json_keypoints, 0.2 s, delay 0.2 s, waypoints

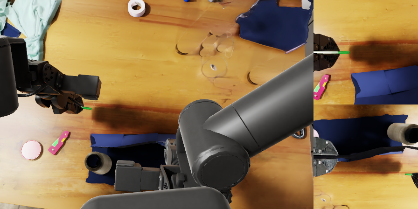R 230 -43 148, 36 11 -93, 93 -7 36, 9. L 346 200 65, -3 -18 -98, -99 11 1, 6. Camera 149 0 845, 25 -2 -97, 0 -100 2
{"right": {"points": [186.9, -55.9, 259.4, 216.9, -42.2, 143.2, 243.8, -44.2, 153.4]}, "left": {"points": [349.3, 221.4, 182.6, 332.8, 201.8, 64.7, 358.8, 198.8, 64.4]}}

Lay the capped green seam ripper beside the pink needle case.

{"right": {"points": [224.1, -58.8, 261.9, 258.3, -45.1, 147.2, 277.0, -46.7, 154.4]}, "left": {"points": [334.8, 269.9, 181.8, 323.0, 250.1, 63.6, 343.0, 248.8, 63.5]}}
